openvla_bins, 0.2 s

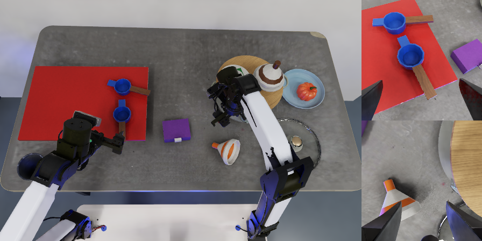R 172 -14 903, 6 30 95, 81 -58 13, 50. L -224 27 796, 22 -34 92, 94 32 -11, 87. Camera 993, 3 -38 -92

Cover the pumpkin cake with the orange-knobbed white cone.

118 144 142 112 128 109 146 128 128 128 128 128 128 254
